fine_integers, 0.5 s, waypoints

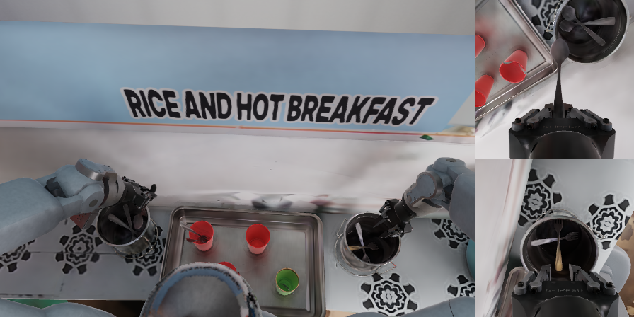R 342 -402 198, -6 21 -98, -96 -29 -1, 30. L 395 216 276, 37 -26 -89, 60 80 1, 16. Camera -30 -46 1232, 49 3 -87, 4 -100 -1
34247,-40181,19848,-24062,17876,2568,3045,39514,21631,27610,8478,25477,-1900,1554

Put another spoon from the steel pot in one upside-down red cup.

34245,-40172,19847,-24075,17888,2565,3114,36184,4875,29258,9929,19953,-5232,0
